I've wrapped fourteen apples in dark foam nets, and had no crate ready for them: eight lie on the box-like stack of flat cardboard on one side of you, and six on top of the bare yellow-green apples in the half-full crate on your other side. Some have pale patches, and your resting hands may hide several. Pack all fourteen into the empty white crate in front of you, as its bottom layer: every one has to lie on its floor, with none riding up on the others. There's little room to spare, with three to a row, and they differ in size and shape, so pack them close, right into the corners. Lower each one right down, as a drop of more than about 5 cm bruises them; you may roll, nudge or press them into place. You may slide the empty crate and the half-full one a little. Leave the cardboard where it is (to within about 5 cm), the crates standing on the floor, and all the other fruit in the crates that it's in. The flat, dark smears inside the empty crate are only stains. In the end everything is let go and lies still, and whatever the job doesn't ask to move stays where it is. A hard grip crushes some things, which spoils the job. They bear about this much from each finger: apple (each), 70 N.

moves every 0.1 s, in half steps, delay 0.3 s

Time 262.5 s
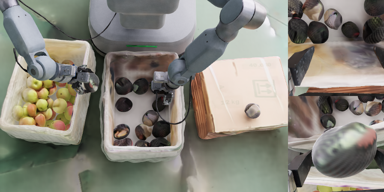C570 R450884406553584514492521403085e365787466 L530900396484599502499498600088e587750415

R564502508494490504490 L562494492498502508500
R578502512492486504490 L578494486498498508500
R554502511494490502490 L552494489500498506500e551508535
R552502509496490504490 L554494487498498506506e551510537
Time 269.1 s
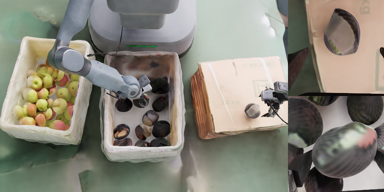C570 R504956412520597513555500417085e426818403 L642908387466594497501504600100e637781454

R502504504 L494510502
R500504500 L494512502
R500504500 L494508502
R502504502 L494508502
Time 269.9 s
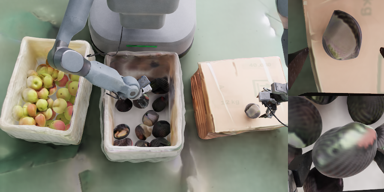C570 R504958412520597513555500417085e425820404 L640911387466594497501504600100e637784454

R502506502 L498512502
R500506500 L498512502
L498506500
R502504502 L498508500
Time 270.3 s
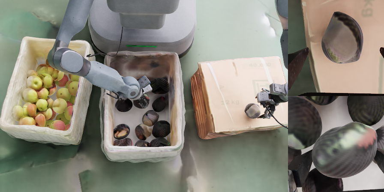C570 R504959412520597513556500417085e425822405 L639913387466594497501504600100e637785454

R502506502 L496510500
R502506502 L496512500
R504504502 L496506500
R504504502e496514506 L496508500e502514502
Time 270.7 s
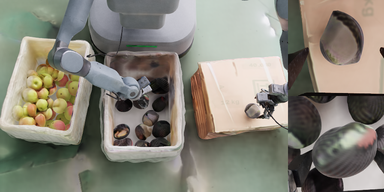C570 R503960412520597513555500417085e425822405 L638915387466594497501503600100e637786454

R504506504e496516508 L496510498e502516502
R502508504 L496512502
R500508500 L500512502
R502506500 L498512502
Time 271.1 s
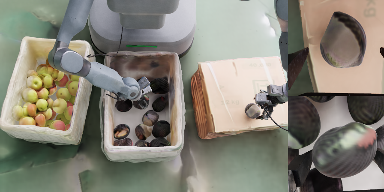C570 R504961412520597513556500417085e424824406 L637917387466594497501504600100e637787453

R504506502 L496510500
R504506504 L496510500
R502504504 L496512500
R502504506 L496510500
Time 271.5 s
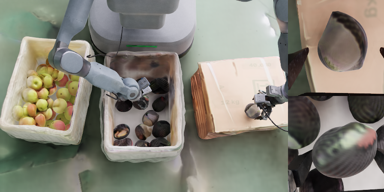C570 R503963412520597513555500417085e424825407 L637919387466594497501504600100e637788452

R502504508e494512508 L496510500
R500504508e494512508 L496510500
R500502508 L496512500e500514500
R500502506 L496512500e502516500
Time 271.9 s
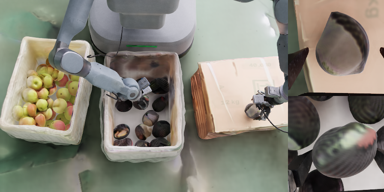C570 R504963412520597513555500417085e424826407 L636921387466594497501503600100e636789451

R500502506 L498512502
R500502506 L500510502
R500504504 L500508500
R500508504 L498508498
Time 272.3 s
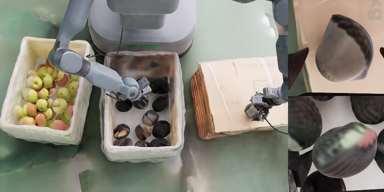C570 R503964413520597513555500417085e423828408 L635923387466594497501504600100e636791451

R500510502 L498506500
R500510502
R502510504
R504510504e500516508
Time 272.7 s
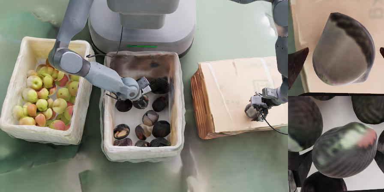C570 R503965413520597513555500417085e423828408 L635925387466594497501503600100e636791450

R504510504e500518508
R504510504 Le504510506
R500500500
R500500500 L500500500
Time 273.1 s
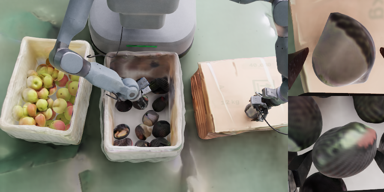C570 R503967413520597513556500417085e423830409 L635925387466594497501503600100e636791450

hold
hold
hold
hold
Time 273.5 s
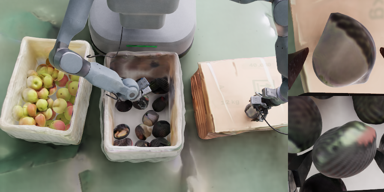C570 R503967413520597513555500417085e423831409 L635925387466594497501504600100e636792451

hold
R500502500500500500514 L502500500500500500460
R500502500500500500510 L502500500500500500460
R500502500500500500507 L500500500500500500460
L500500502500500500460
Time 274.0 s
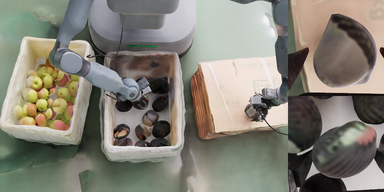C570 R503967413520597513555500417085e423831409 L635925386466594497501504600096e636792451

L500500502500500500460
L500500502500500500460
L498502502500500500460
R498478500 L502482500
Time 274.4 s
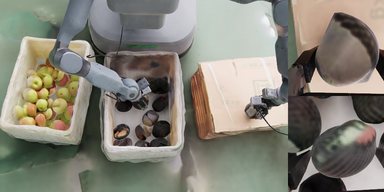C570 R503967413520597513555500417094e423831409 L635925386466594497501504600069e636792451

R496458498 L504462500
R492420496 L502426496498502500490
R492396494 L496402494
R500382496 L472396489496500498490
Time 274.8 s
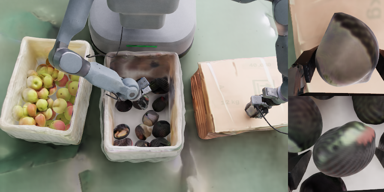C570 R503965413520597513555500417094e422829409 L636923388467594498501503600069e637791453

R504382500502500500500 L452398489494500496490
R504382502 L430398490494502496490
R504382498502498500500 L428400490492502496490
R504402500 L442426488494504498490
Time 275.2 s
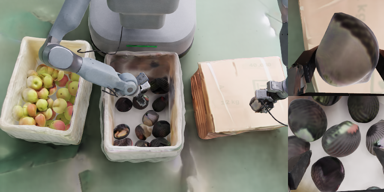C570 R501946412519597514555501416094e415817407 L635906389470595499501502600069e640789466

R506424498 L464454489494502500490
R500444502 L484474494
R500456500 L486480496
R500464500 L488482494
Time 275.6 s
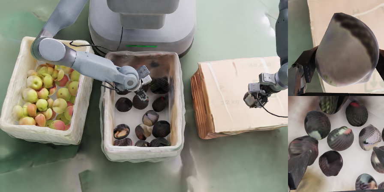C570 R502925412519597515556502417094e411805407 L625891389473596497501504600069e642792478

R500478500500500502500e508470494 L494488494
R500482500e512468492 L498492496
R498482500 L498494496
R500482500 L498494494
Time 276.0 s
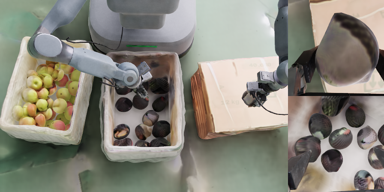C570 R502918412519597515556502417094e409799407 L623888389473596496501504600069e642793480

R500484502 L498494494
R500486500e508470496 L498494494
R500484500e512466494 L498496496
R498486498
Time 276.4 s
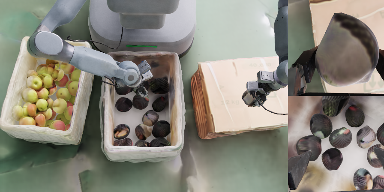C570 R502915412518597515556503417094e411795406 L623888389473596496501504600069e642793480

R498490502
R498494502
R498496504e506486498
Re506486498
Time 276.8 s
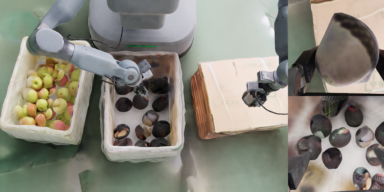C570 R502912412518597515556502417094e412791406 L623887389473596496501505600069e642793480

hold
hold
hold
hold
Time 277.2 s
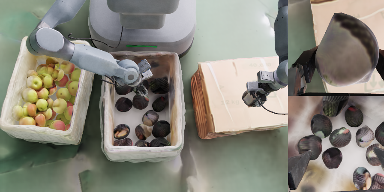C570 R502912412518597515556502417094e412789406 L623887389473596495501505600069e642793480

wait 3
R500488500 L488498500
R498474498 L474498499
R490454496494498500500 L448496499
R484440492490498500500e488436516 L432496500502502502490
R488450496494498500500e496438512 L442496500
R474460493494498502500 L444498502
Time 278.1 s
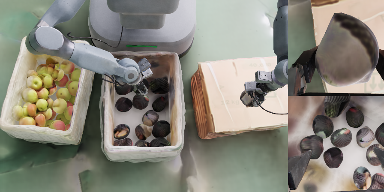C570 R501908412518597515556502417094e412786406 L619887388473596495500505600069e642793479

R460464493492498504500 L436498504502500502490
R454460491492496504500 L422496504
R468472493494498504500e493448520 L448498503
R458480491494498504500e491450524 L446498505502502502490
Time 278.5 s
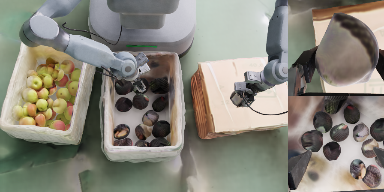C570 R497899411517598510557499418094e409775409 L607886388472596496501504600069e642791477

R440484488492496506500 L438498502
R428484486492498508500 L424498504502500502490
R450488493496498506500 L448500505
R450488491496498504500 L448500505
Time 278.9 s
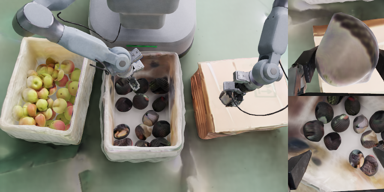C570 R489893409514599506559496420094e406766415 L595885388471595497501504600069e642789474

R438488486494498506500 L438498502502500502490
R426486486492498508500e469466545 L424498504
R450490493494498504500e483472534 L450500503
R448490491494500504500 L448502505502502502490
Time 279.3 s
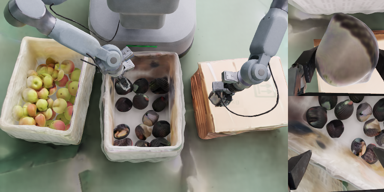C570 R478891407510600502561496421094e400761421 L582884388469595497500503600069e641786469

R436488484494498506500 L438502502
R426486482494498506500 L426502504502502504490
R450490487494500504500 L448502505
R450490489494500504500 L452504503
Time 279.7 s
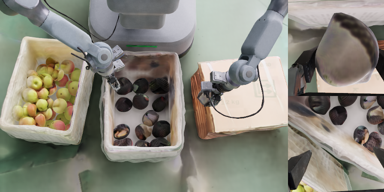C570 R466888405506600497563494422094e395756429 L570883388468595498500502600069e639782462

R438488484492498504500 L438504500500500502490
R429486480492498506500 L424504504500500504490
R450492487496500504500 L450504505
R450490485494500504500e467514541 L450504505e479480461
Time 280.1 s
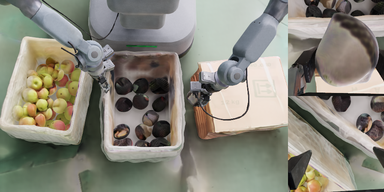C570 R454886402503600493564493424094e389754437 L558883387466594498500502600069e636779454

R437488480492498504500e459518555 L438504500502500502490e471476451
R431486480492498504500 L428504504502502504490
R450490485494500504500 L454504501
R458492485496500502500 L450504503
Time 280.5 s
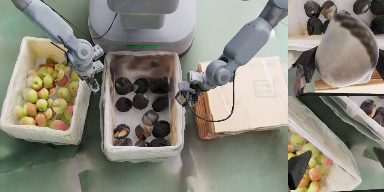C570 R442884398499599488566491425094e383754446 L545884387464593498499502600069e632777446

R454492485496498504500 L438504500500500502490
R447490481494500504500 L424504504500502504490e457480447
R462492487e477520533 L450504503e465476463
R474496491496502502500e481520526 L454504501500502502490
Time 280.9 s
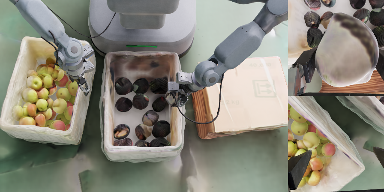C570 R432882396497599484568490427094e377756455 L534884387463593498499502600069e627775438

R480496491 L442504498
R480496491 L428504498500500504490
R484498494498500500500 L450502497e459478465
R492500496 L452510497e451474463
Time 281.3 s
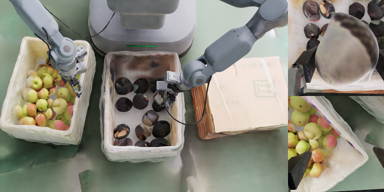C570 R425881393495598482568490427094e374758460 L521884388460592498500501600069e620772429

L446516495500498500490
L438518498
L448536499
L454552497e443508456
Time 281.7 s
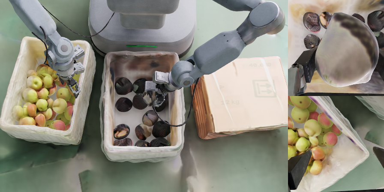C570 R423880393495598481568489428094e373759462 L509885388459591498499501600069e611770421

L468552501e447500465
L486558500
L494570498
L494580502500498496490
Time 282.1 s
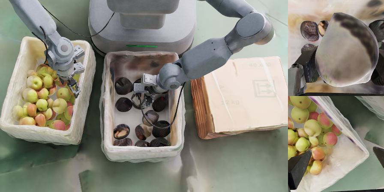C570 R423880393495598481568489428094e373759462 L498892388458591499499501600069e601773412

L496554500e467516479
L496552500e466516481
L496564496
L498580502500498496490
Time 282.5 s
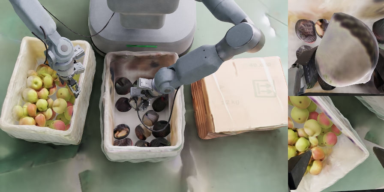C570 R423880393495598480568489428094e373759463 L495905388459591498499501600069e594778407

L500558502
L496554500
L494566496498498498490
L494580502
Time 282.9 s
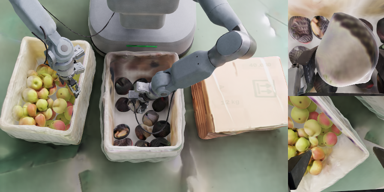C570 R423880393495598481568489428094e373759463 L494916389460592498498501600069e587784403

L498556502500500496490
L498556498
L494566498498500498490
L498576502498498496490
